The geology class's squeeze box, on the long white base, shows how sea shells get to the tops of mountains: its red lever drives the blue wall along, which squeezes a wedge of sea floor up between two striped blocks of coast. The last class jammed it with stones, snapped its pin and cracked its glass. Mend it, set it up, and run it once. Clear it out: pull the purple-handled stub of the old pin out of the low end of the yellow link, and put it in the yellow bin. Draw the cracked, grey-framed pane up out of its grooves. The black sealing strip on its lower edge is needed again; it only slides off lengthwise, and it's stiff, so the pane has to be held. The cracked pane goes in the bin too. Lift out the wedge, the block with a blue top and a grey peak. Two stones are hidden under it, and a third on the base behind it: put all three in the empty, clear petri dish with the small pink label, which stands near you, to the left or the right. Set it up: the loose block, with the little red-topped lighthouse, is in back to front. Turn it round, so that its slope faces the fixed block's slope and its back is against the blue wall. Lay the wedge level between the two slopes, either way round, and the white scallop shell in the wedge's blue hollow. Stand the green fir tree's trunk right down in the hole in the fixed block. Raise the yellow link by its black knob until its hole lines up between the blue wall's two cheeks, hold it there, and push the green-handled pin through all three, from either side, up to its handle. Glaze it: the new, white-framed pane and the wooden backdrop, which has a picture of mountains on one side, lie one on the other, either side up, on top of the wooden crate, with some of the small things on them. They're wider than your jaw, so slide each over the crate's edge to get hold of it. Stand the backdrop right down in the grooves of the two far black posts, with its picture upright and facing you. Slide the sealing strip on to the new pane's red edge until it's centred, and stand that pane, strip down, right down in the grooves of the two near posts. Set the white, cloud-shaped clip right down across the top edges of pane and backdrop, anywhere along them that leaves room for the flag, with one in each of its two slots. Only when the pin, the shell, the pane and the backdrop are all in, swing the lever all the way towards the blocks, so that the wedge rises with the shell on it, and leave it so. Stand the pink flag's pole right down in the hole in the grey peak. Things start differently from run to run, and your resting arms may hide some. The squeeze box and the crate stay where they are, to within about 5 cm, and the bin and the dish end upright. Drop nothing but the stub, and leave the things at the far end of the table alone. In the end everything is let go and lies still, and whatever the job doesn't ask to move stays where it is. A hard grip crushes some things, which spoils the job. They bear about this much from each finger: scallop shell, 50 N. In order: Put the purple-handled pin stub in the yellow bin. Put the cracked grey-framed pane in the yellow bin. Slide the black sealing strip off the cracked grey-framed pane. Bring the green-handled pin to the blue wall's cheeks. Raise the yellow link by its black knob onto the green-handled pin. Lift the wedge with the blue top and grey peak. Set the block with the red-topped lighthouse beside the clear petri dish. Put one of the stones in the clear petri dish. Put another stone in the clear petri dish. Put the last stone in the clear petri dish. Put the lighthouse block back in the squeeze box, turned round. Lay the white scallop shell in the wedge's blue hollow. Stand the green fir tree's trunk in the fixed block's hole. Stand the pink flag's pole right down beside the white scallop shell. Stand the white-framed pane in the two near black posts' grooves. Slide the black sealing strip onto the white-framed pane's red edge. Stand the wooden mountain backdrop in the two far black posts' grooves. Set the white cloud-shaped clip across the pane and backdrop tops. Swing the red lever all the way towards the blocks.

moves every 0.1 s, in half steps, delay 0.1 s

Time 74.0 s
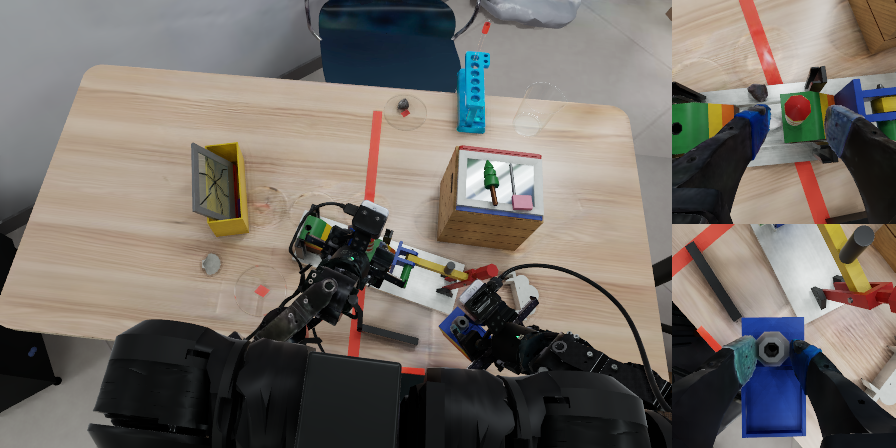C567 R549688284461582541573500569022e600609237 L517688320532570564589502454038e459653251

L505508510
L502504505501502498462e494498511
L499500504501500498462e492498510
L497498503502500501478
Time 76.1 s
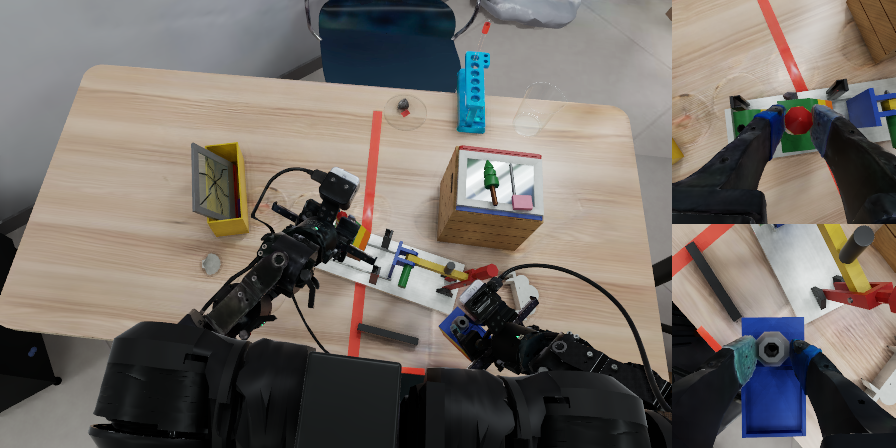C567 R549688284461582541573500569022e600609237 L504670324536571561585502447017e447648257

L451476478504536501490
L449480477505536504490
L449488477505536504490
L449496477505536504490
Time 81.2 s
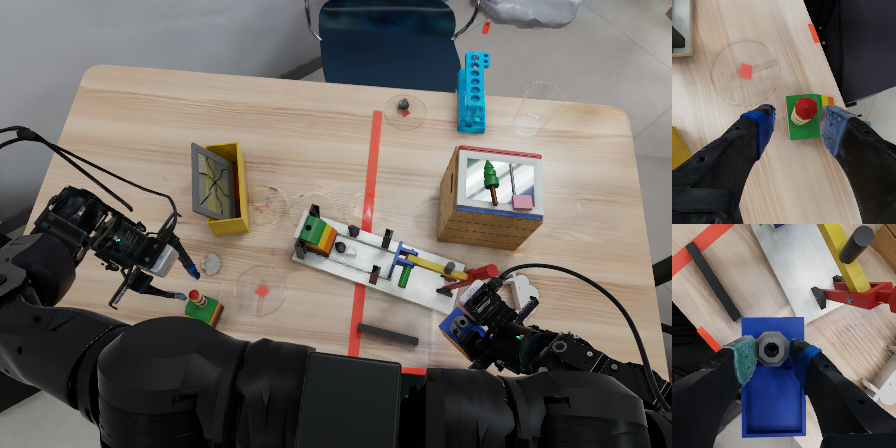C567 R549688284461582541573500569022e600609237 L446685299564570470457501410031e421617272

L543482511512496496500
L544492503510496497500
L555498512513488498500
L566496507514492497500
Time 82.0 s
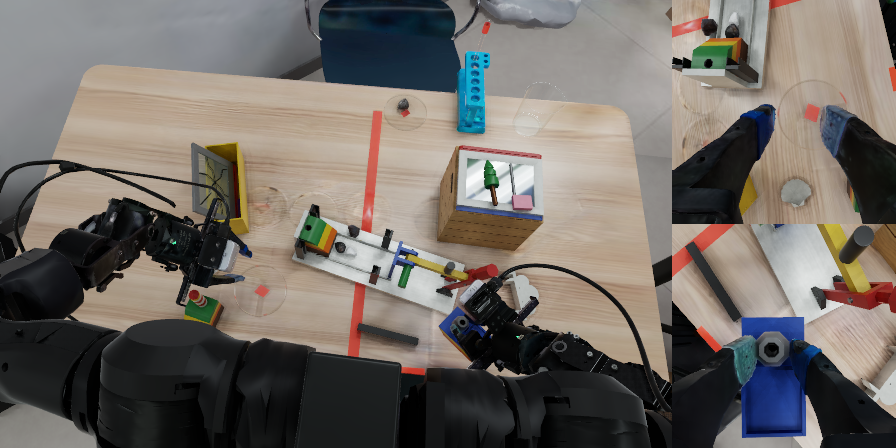C567 R549688284461582541573500569022e600609237 L469684306567574496472520406031e418614267

L567526507503484516500
L557518506500488511500e513518522
L557514514497488514500e521520535
L555518531496484524500
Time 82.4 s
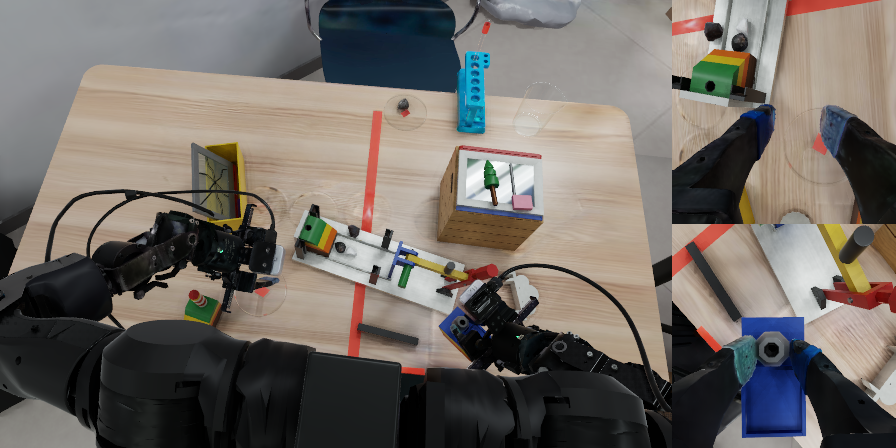C567 R549688284461582541573500569022e600609237 L480690307558581504482518403031e421619269

L553506524498492512500
L549510522495490513500
L549520530491482524500
L547510523495490513500e544522544
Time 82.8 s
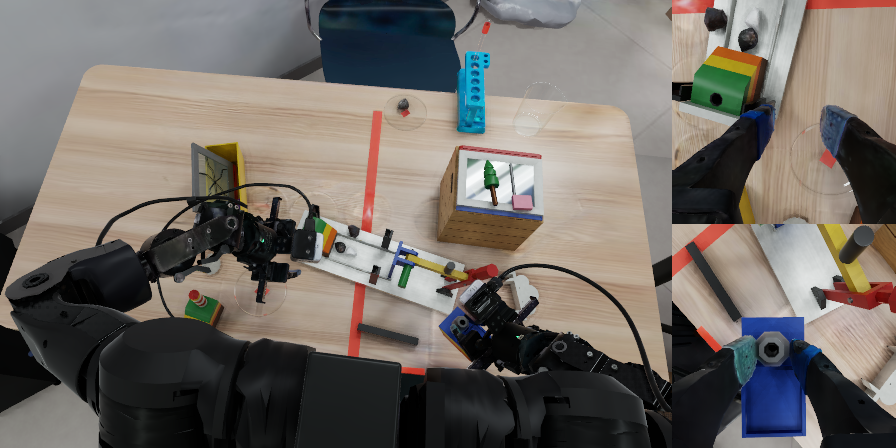C567 R549688284461582541573500569022e600609237 L489693312544589506489511401031e428626276

L544510525495488513500e546516544
L534520529494484523500
L549512524495490515500
L538508518495490513500
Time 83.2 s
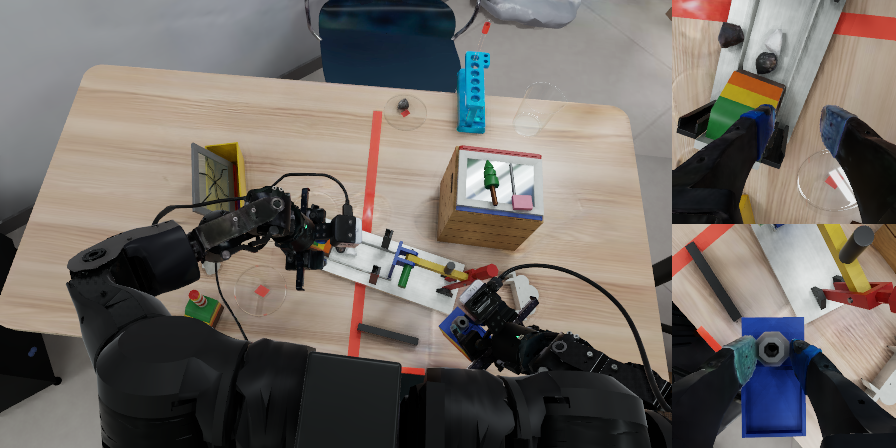C567 R549688284461582541573500569022e600609237 L499696317533594505497506400031e438631285

L525510520495490513500
L522510516496492511500
L521508512497492509500
L516506510497494508500
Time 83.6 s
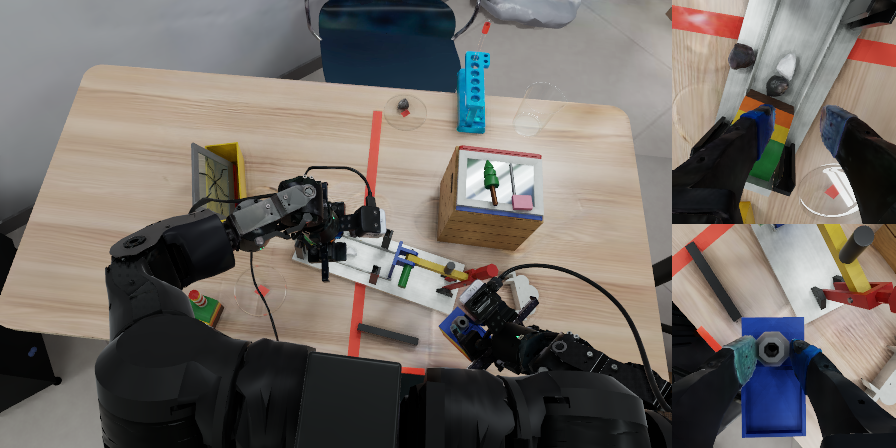C567 R549688284461582541573500569022e600609237 L504698320525597504503503400031e447634289

L510504508499496504500
L508504507498496506500
L510506508497496508500
L516504510498496506500e527510501
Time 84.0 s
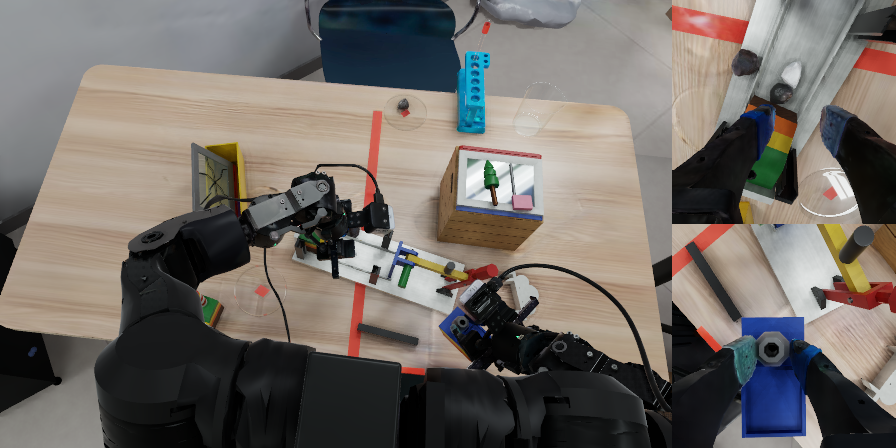C567 R549688284461582541573500569022e600609237 L507699321520598503505502400031e452635291

L510504508499496504500e523510500
L507500505
L499504496
L499504497
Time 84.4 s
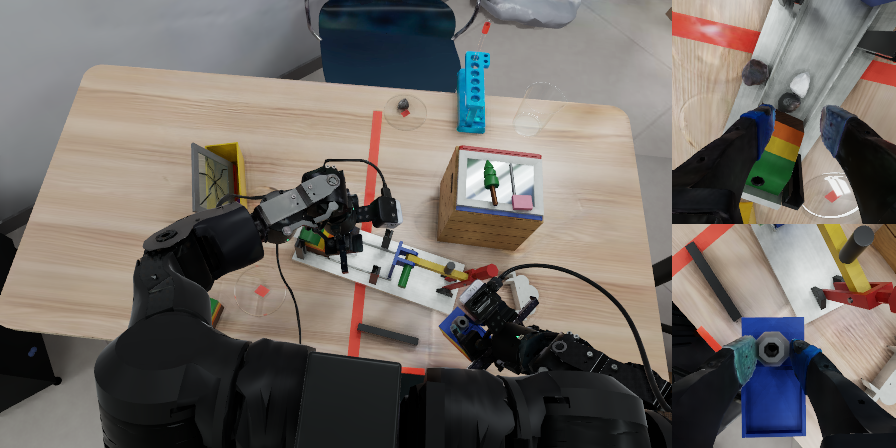C567 R549688284461582541573500569022e600609237 L509699323518598503508502400031e455636291

hold
hold
hold
hold
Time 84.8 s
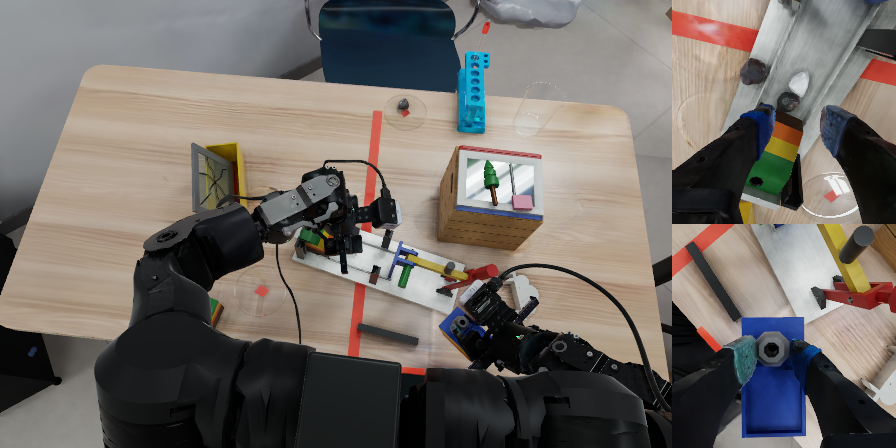C567 R549688284461582541573500569022e600609237 L508699323518598503508501400031e456636291

hold
L503508499500500500496
L503516497
L506528494
L506534494
L504528495
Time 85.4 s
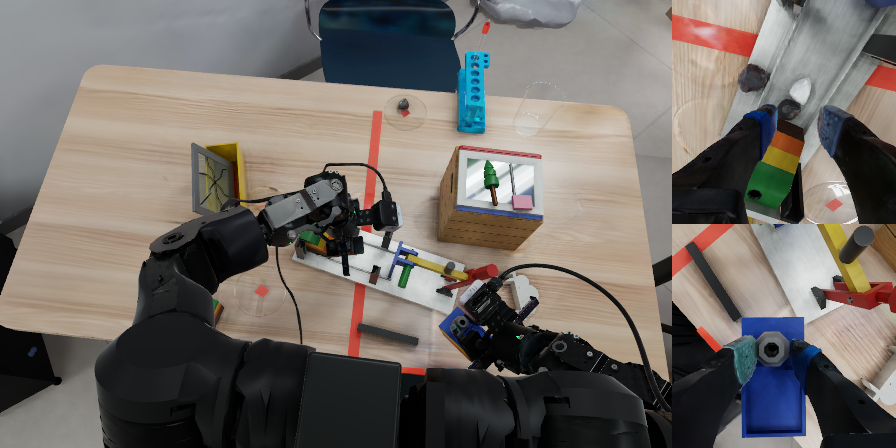C567 R549688284461582541573500569022e600609237 L509703323518598503508502400028e457637291

L501524496
L503522499
L502520494
L501518496
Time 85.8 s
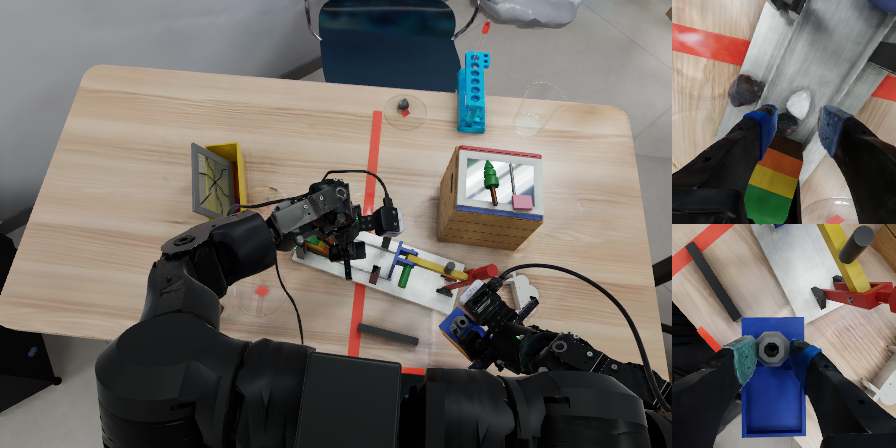C567 R549688284461582542573500569022e600609237 L510707323518598503508502400028e460638290

L503516497
L503516497
L503516497499502502500
L499512497
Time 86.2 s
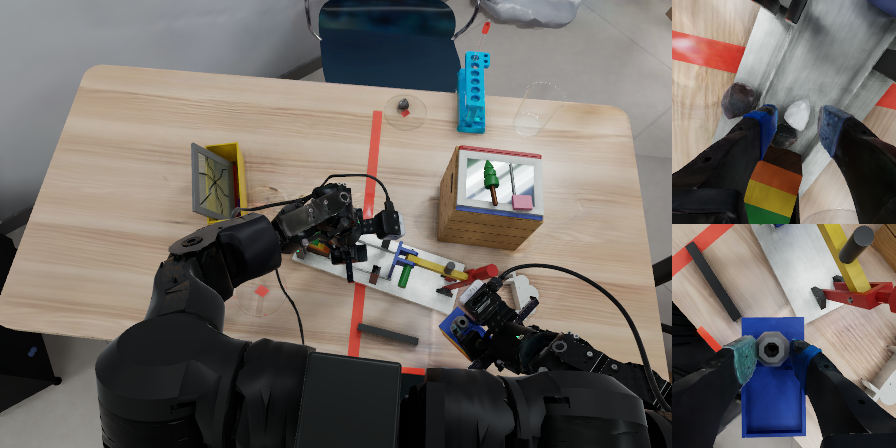C567 R549688284461582542573500569022e600609237 L511710322518598503508502400028e462639290

L499506497499500502472
L498502499499500502472e503506492
L501502498500500500484
L501502496498498499484
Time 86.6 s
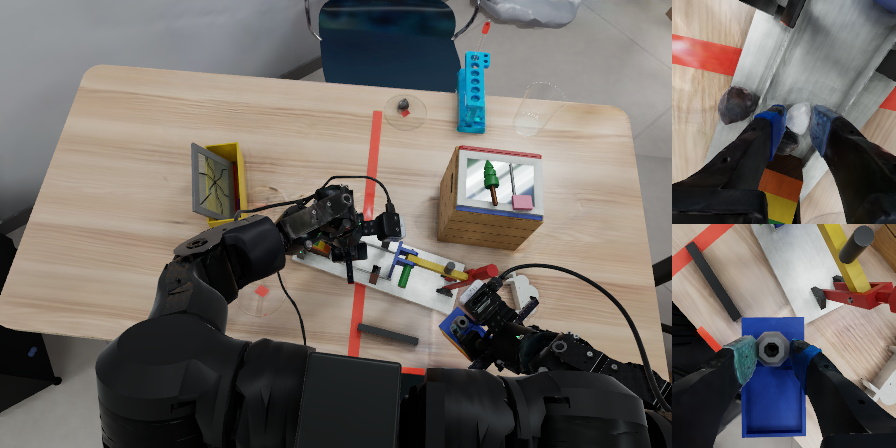C567 R549688284461582542573500569022e600609237 L511711322517598503507502400017e463639290

L499502497500500500484
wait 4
L499488502
L499476504500498500490
L494460498501496498490
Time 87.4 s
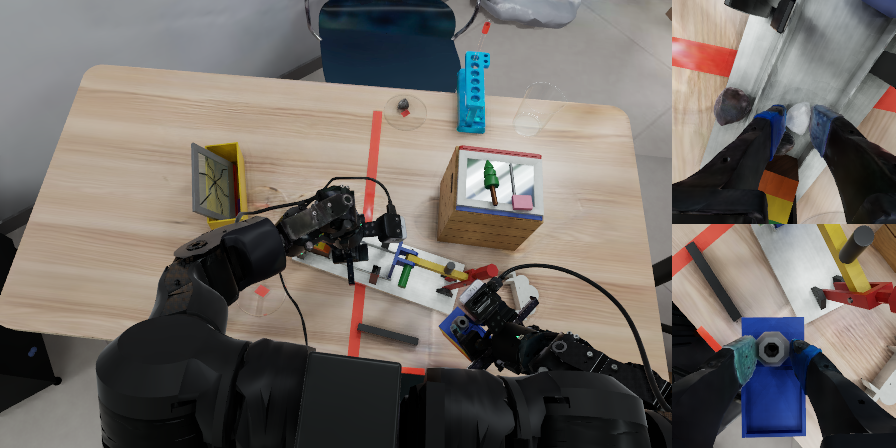C567 R549688284461582542573500569022e600609237 L512711321517599502507501400017e462639289

L484450490499496497490
L472456473497496497490
L461464462498494495490
L467476469499494497490
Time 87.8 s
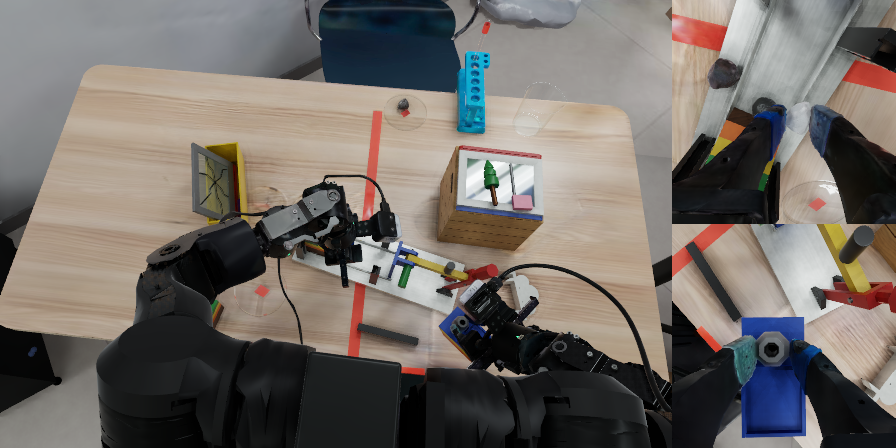C567 R549688284461582542573500569022e600609237 L507703317518598500510498400017e454639287

L465482468499494497490
L459482462497492497490
L453488464496492499490
L445494480501492498490
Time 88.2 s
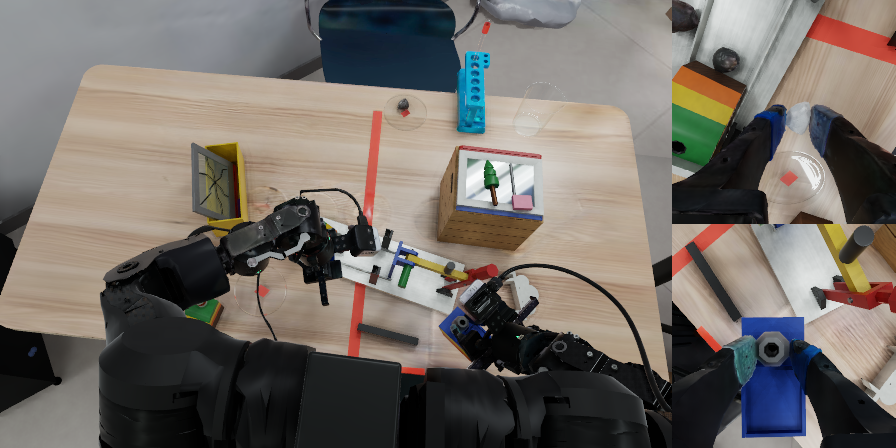C567 R549688284461582541573500569022e600609237 L499700308519598498514495401017e443638282

L436498489503490499490
L446500497504490501490
L450504509506492502490
L442510519508490501490
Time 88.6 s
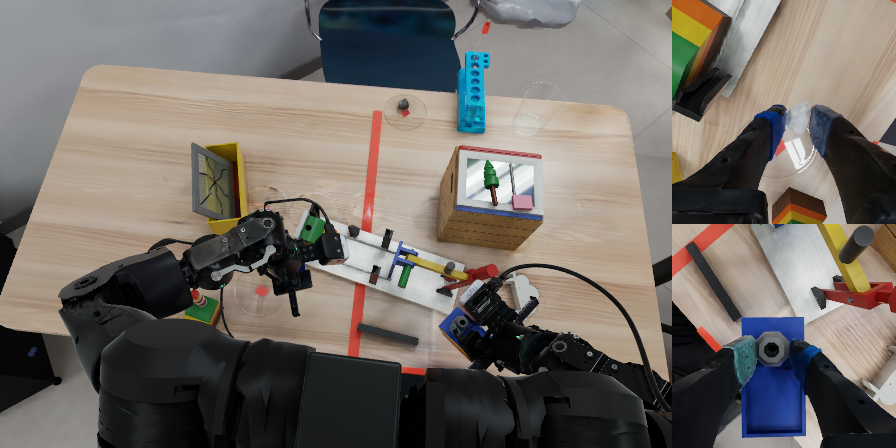C567 R549688284461582541573500569022e600609237 L487701305519598499520495402017e434634276

L432512524507490505490
L439518521505490504490
L453520519506492502490
L457520514505494504490
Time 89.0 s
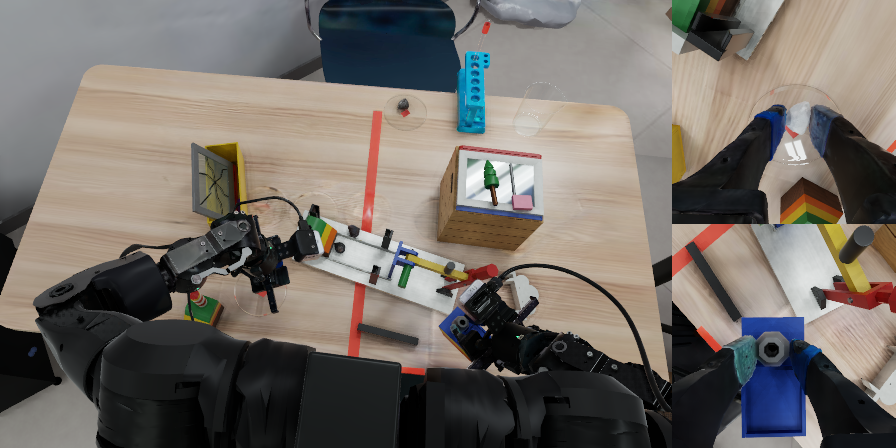C567 R549688284461582541573500569022e600609237 L477704308518598504526499404016e430631274

L472512513
L484514509
L491516507
L494518504
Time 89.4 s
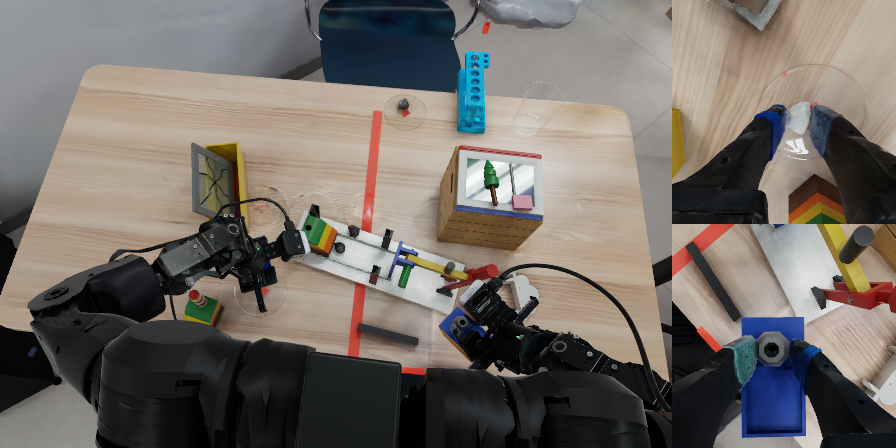C567 R549688284461582541573500569022e600609237 L471708310516598506529501404016e429631273

L499516504
L501514503
L499512504
L503514503
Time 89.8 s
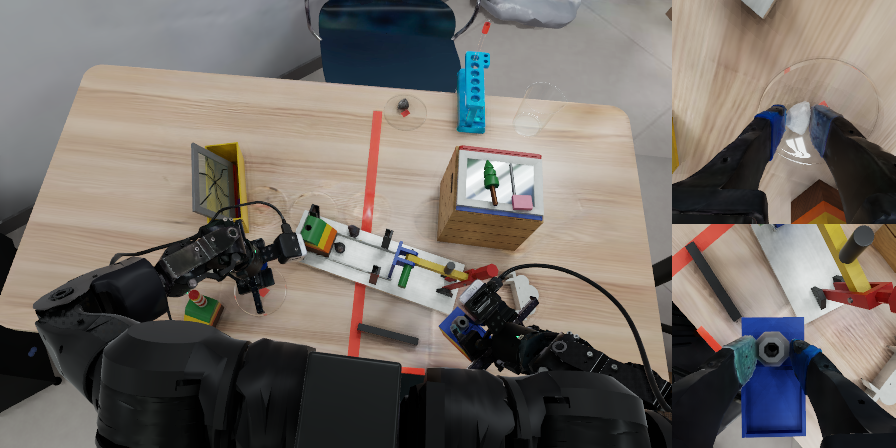C567 R549688284461582541573500569022e600609237 L470711310516599506529501404016e430632273

L503512503
L503506503e501496509
L501500504e499494508
L499496508
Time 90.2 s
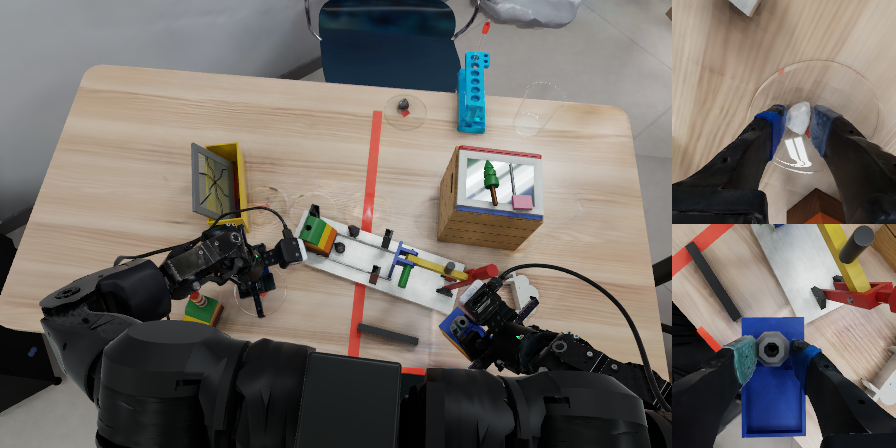C567 R549688284461582541573500569022e600609237 L470714309516599505528500404016e431633273

L501496509
L502496507
L501496509
L502498507
L501498504
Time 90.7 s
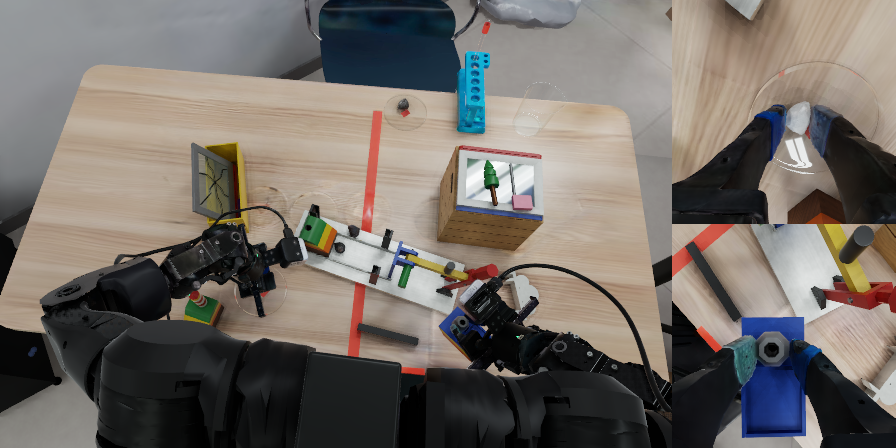C567 R549688284461582541573500569022e600609237 L471713309516599505528500404016e431632273

hold
hold
L501500503500498500514
L501500503500498500510
L499500502500500500507
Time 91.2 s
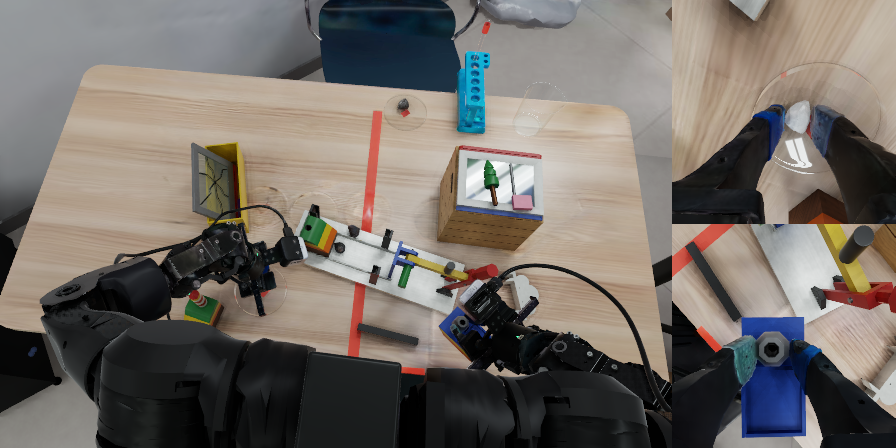C567 R549688284461582542573500569022e600609237 L471713309516599505529500404022e431632274

hold
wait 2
L497486501
L494474504503498499500
L502452507
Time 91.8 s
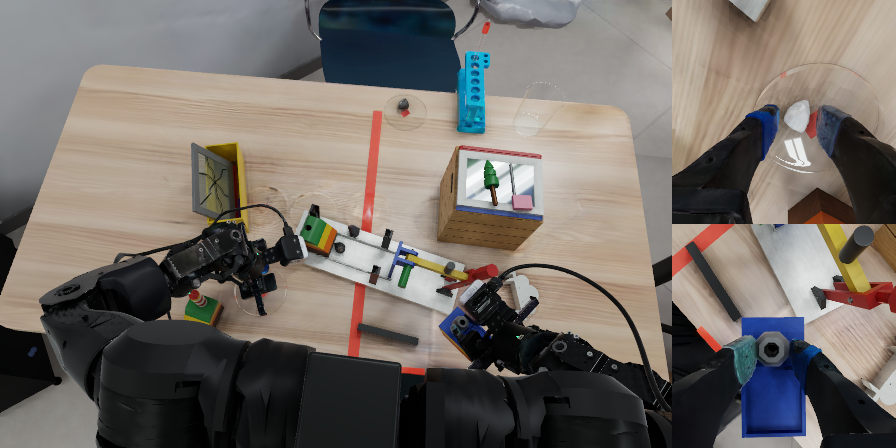C567 R549688284461582542573500569022e600609237 L471712310517598505529500404026e430632274

L502440507
L532432516503500499518
L551432523503500499518
L564442528501500496509
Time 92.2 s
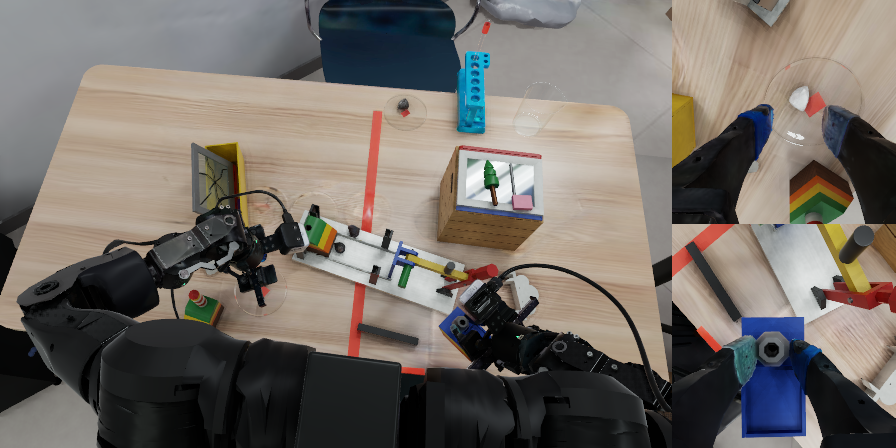C567 R549688284461582541573500569022e600609237 L473701311515599506531501405038e428629274

L570456530
L559466526
L561476526503498499500
L564484530
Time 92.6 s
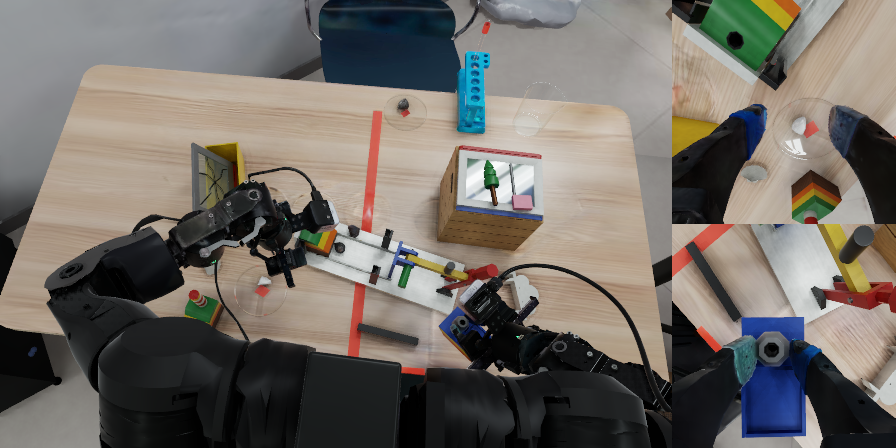C567 R549688284461582541573500569022e600609237 L485693316516598506531501405043e434631281

L561490526
L553502530
L554514532
L549516529499498502500
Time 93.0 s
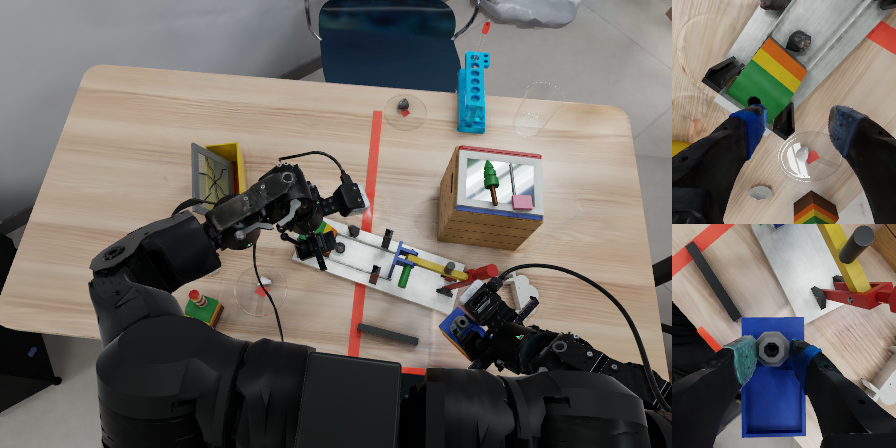C567 R549688284461582541573500569022e600609237 L497691323517598507532501405043e444634287

L538518524
L528522523e535496521
L525520520e530496517
L519516518
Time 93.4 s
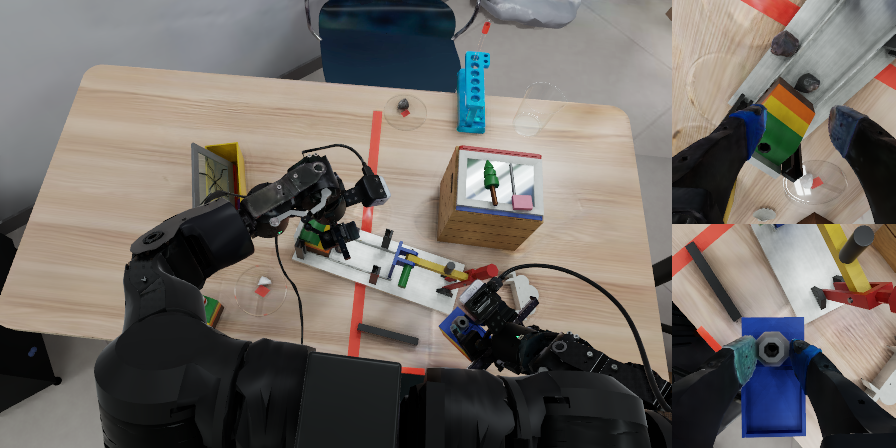C567 R549688284461582541573500569022e600609237 L504695328516598507533501406043e453635291

L517512512
L512510509501502498500
L511508506
L511508506
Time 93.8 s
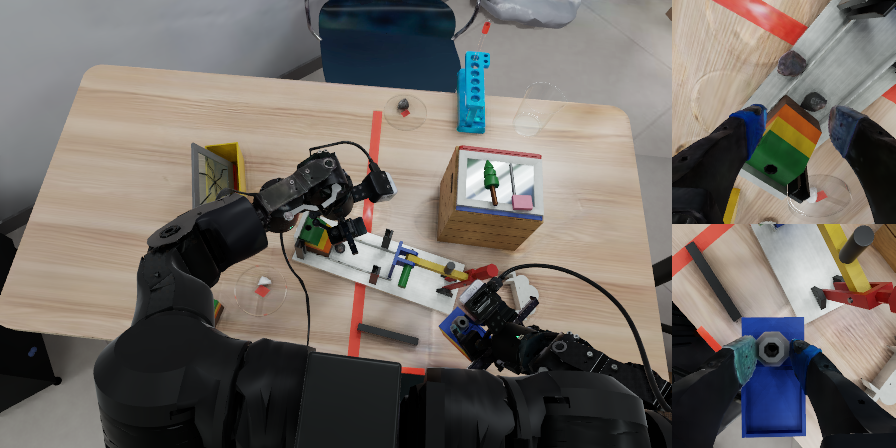C567 R549688284461582541573500569022e600609237 L507698330516598507533501406043e457635293

L512508507
L512508509
L509508505
L506504502
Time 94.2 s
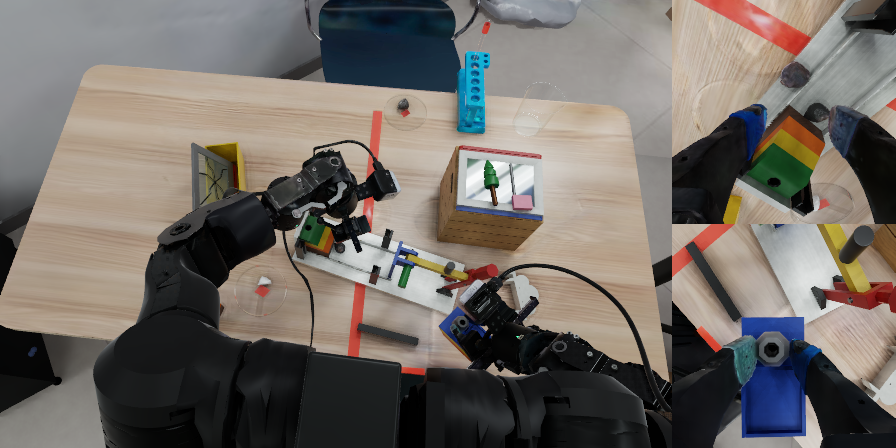C567 R549688284461582541573500569022e600609237 L509699332517598507533501406043e460635293

hold
hold
hold
hold
hold
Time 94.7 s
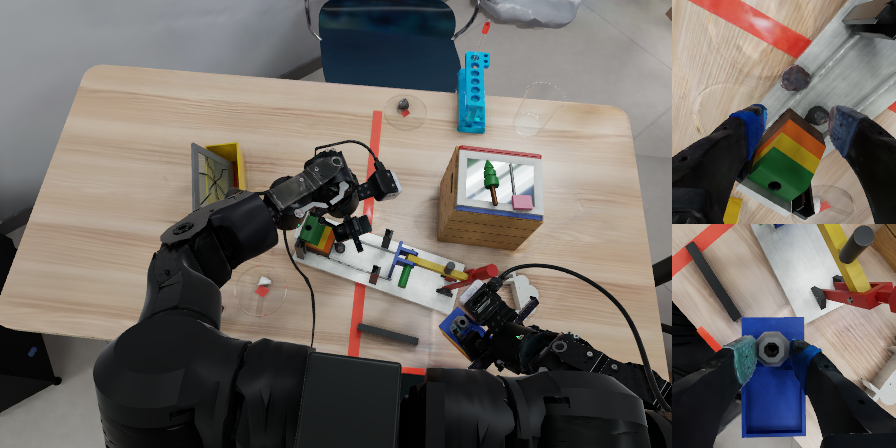C567 R549688284461582541573500569022e600609237 L509699332517598507533501406043e461635294

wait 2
L503512499
L504524499
L505532498
L505532498
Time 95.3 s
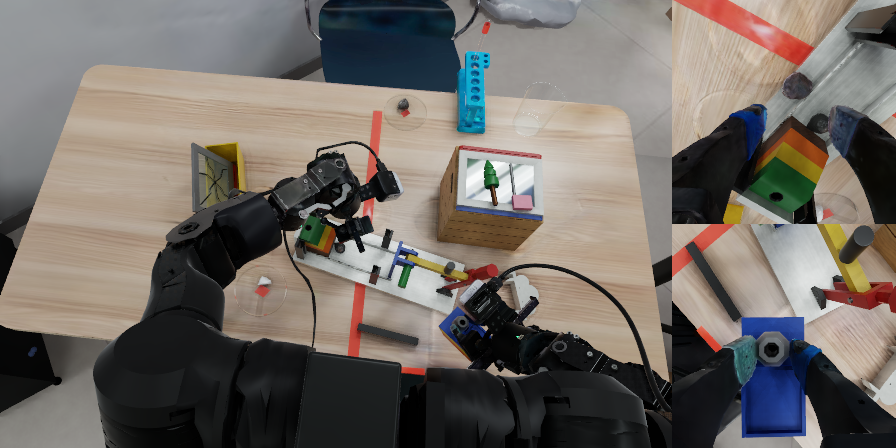C567 R549688284461582541573500569022e600609237 L510702333517598508532502405043e463635294

L503528497
L501524496
L499522496
L499514496
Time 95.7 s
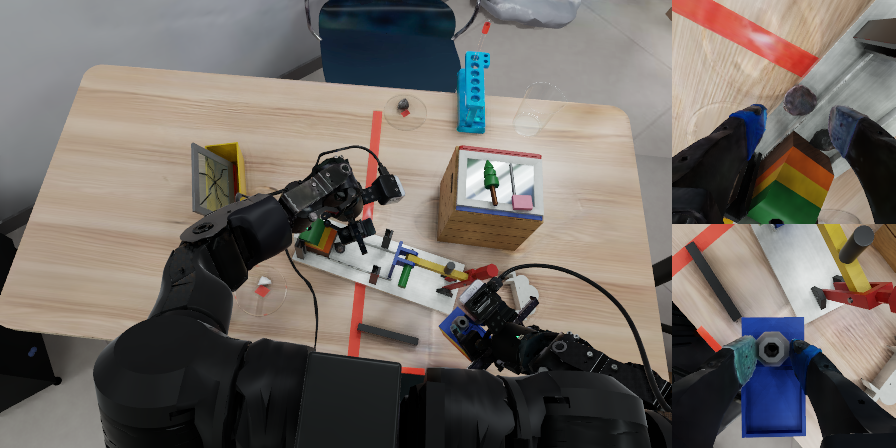C567 R549688284461582541573500569022e600609237 L511706334517598509533503405043e466636294

L500514494
L502516494
L502520494
L500516494
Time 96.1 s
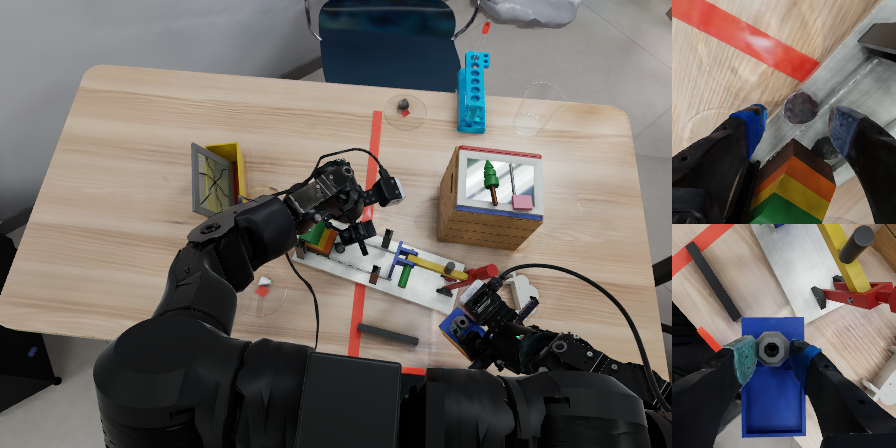C567 R549688284461582541573500569022e600609237 L512708334517598509533503405043e468636294

L498510495497500501460
L498506495497500501460
L499504496498500499472
L499504496500500500477
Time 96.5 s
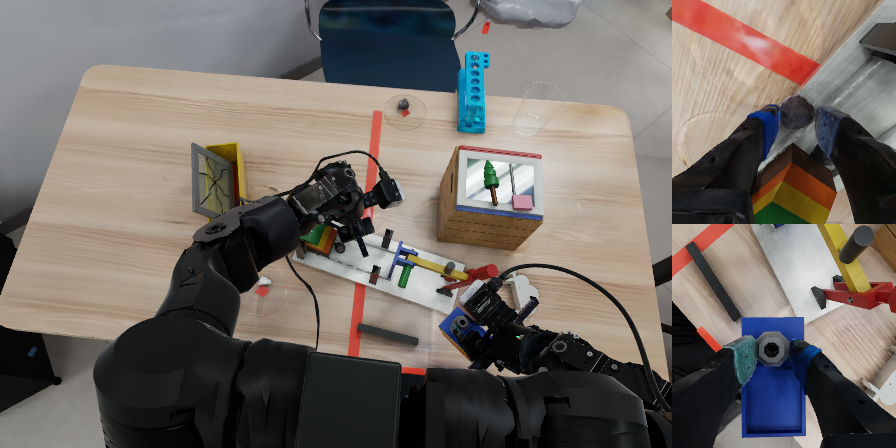C567 R549688284461582541573500569022e600609237 L512710334517598508532502405024e469636294

L499504497500498500477
L497504497497500501477
L497504497
L499502497
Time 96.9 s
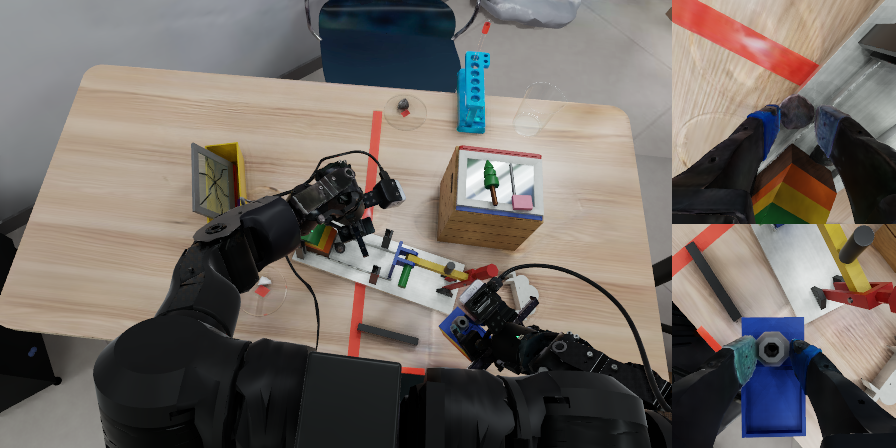C567 R549688284461582541573500569022e600609237 L512710334517598508532502405024e469636294

L499502497
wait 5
L498490499500498500490
L497476503
L497460490501496498490
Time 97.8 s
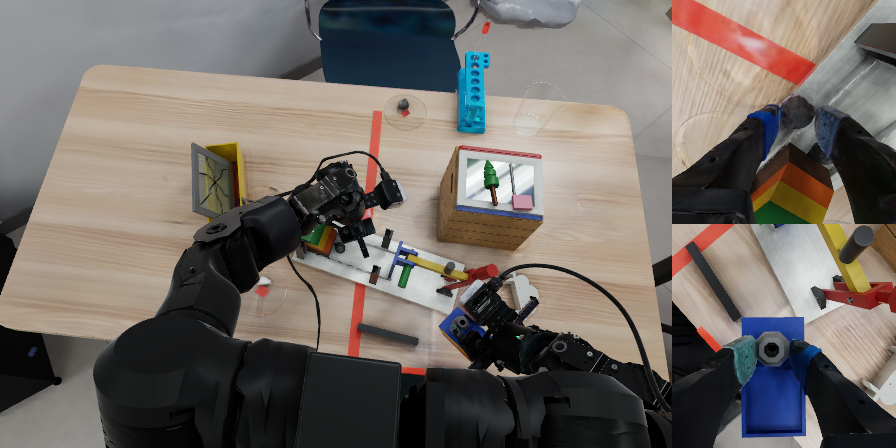C567 R549688284461582541573500569022e600609237 L512709333517598507532501405024e468636293

L485450482503492499490
L483456460501490496490
L477466445499490496490
L480478450499492497490
